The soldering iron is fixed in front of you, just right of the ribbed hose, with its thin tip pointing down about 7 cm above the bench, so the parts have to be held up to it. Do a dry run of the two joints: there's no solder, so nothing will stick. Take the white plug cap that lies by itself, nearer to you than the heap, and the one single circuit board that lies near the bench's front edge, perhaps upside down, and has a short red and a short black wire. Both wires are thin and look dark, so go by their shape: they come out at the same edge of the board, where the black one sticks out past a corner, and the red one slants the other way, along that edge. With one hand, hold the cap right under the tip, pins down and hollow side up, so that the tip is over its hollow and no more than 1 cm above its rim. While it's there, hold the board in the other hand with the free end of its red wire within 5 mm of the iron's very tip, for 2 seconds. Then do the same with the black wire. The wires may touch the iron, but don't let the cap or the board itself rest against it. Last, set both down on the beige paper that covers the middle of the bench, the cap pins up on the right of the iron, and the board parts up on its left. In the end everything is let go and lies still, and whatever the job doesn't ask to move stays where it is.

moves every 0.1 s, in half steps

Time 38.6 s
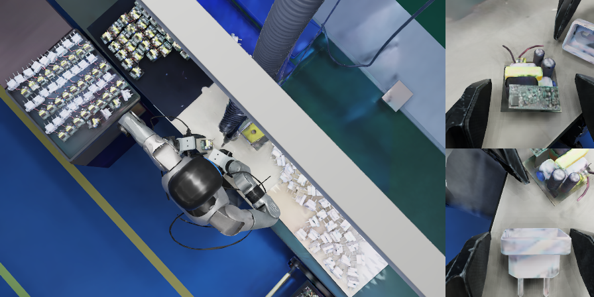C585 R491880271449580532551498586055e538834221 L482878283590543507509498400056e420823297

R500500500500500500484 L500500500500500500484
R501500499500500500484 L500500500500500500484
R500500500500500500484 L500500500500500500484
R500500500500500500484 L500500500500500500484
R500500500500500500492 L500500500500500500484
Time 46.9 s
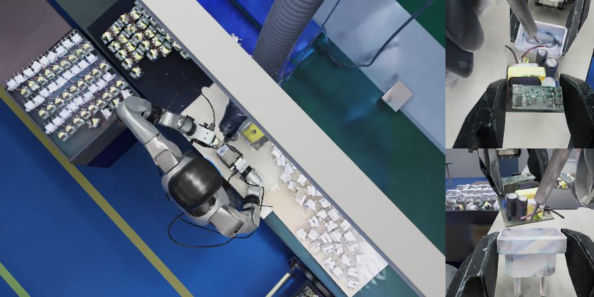C585 R496867279426493566567502575043e522845214 L489861284564571469455502411035e425797305

L481500485499514501490
L487502487499506501490
L491500486
L491500483499502501490
L493500482
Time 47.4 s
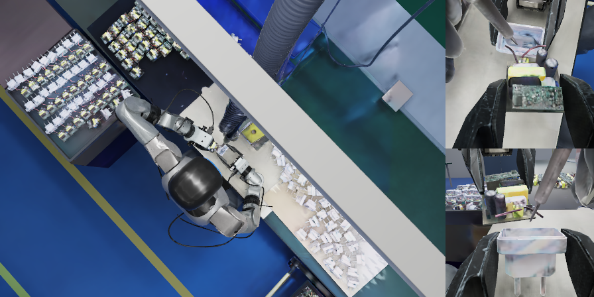C585 R496867279426493566567502575043e522845214 L487860281562570465450502414035e425796304

L491502483
L493502485
L493502490
L494504494
L494504497
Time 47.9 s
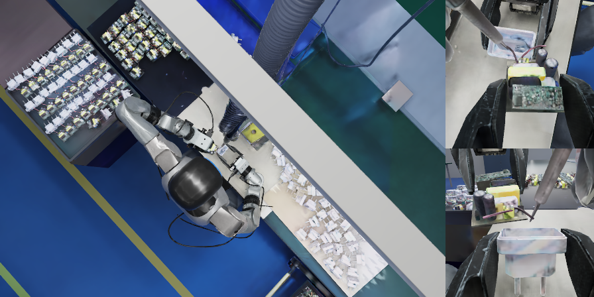C585 R496867279426493566567502575043e522845214 L487860279562570465449502414035e425796304

L494504497
L494504497
L494504497
L496502499
hold
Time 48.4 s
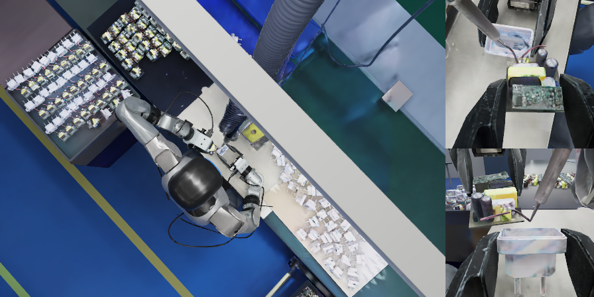C585 R496867279426493566567502575043e522845214 L486861279562571465450501414035e425796304

hold
hold
hold
hold
hold
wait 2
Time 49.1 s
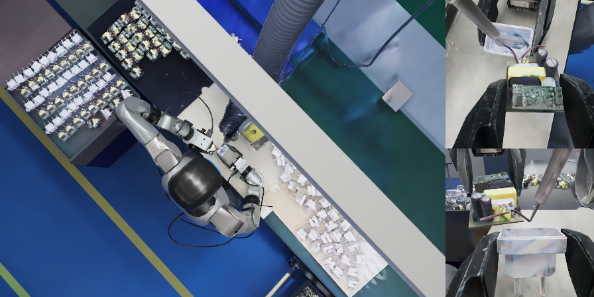C585 R496867279426493566567502575043e522845214 L486861279561571465450501414035e425796304

hold
hold
hold
hold
hold
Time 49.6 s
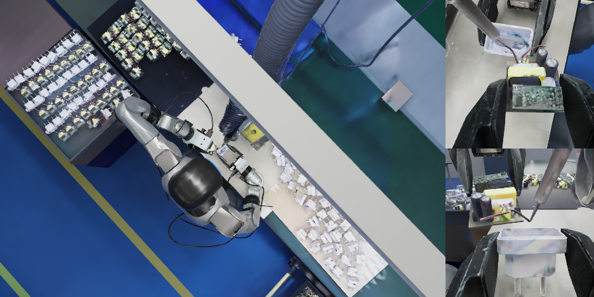C585 R496867279426493566567502575043e522845214 L486861279561571465450501414035e425796304

hold
hold
hold
hold
hold
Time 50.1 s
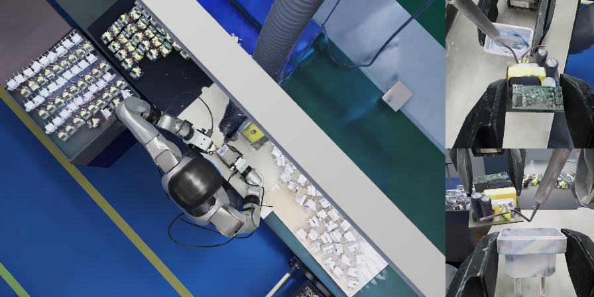C585 R496867279426493566567502575043e522845214 L486861279561571465450501414035e425796304

hold
hold
hold
hold
hold
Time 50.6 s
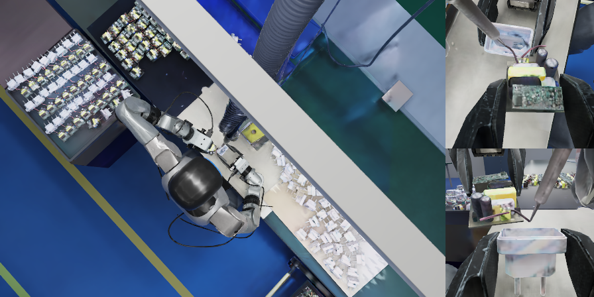C585 R496867279426493566567502575043e522845214 L486861279561571465450501414035e425796304

hold
R518498484
R535496470
R538494467498498490490
R531492474498496479490
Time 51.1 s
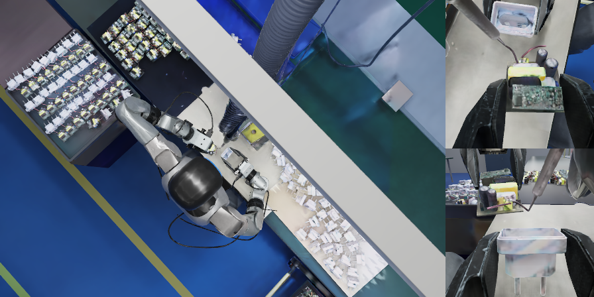C585 R501866275425497566566499575043e525843210 L486861279561571465450501414035e425796304

R514494483495494468490
R501496490492492462490
R496498496491490458490
R496498499489490456490
R496498499489492456490
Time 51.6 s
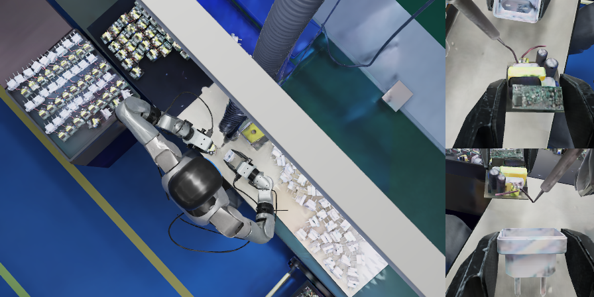C585 R502866273424524560558485580043e533836205 L486861279561571465450501414035e425796304

R497498497491492458490
R499498499492492456490
R501500499492492456490
R506502497494492455490e516480498
R507502496496492455490e513484501
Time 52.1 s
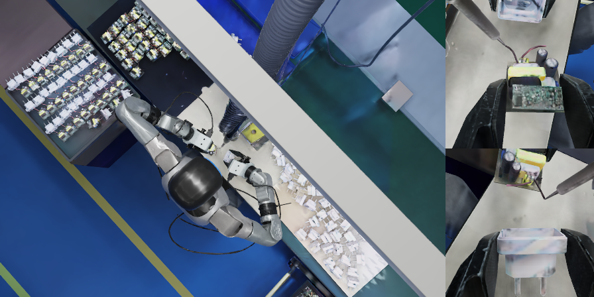C585 R502865273431549552545474585043e539829204 L486861279561571465450501414035e425796304

R517504494502490455490
R524506493506486456490
R524510490509482459490
R524512490511480460490
R524512490512480459490
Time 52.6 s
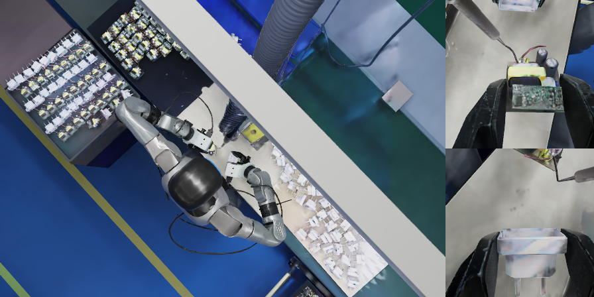C585 R506867271445568547522457588043e541825204 L486861279561571465450501414035e425796304

R524510490514480460490
R527510490514480460490 L490500504
R527510490514478460490 L480498512
R525510491515478459490 L475498517
R525510491515478459490 L476498516
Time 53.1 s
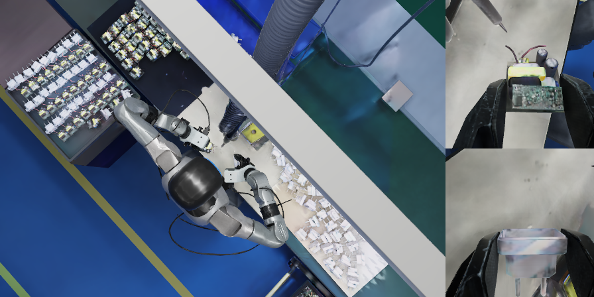C585 R510869268458578547493446584043e543822204 L483860281562571466450501413035e425792303

R525508491515480459490 L475500517
R527508490514480460490 L472502520497500497490
R527508492512480459490 L475510526494502492490
R527510492512480459490 L481518529491502486490
R528508494512482456490 L485524530490502482490
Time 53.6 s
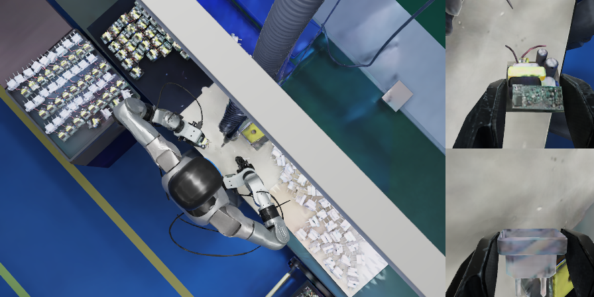C585 R514871267475583549463445575043e543821202 L478862285566565462450500413035e424793302

R528508494511484455490 L486526531491502483490
R527508495506488453490 L486526531491500483490
R528508500503490453490 L486528531491500483490
R526506505503496453490 L485526533491500483490
R527504507502498452490e483536509 L485526536493500485490
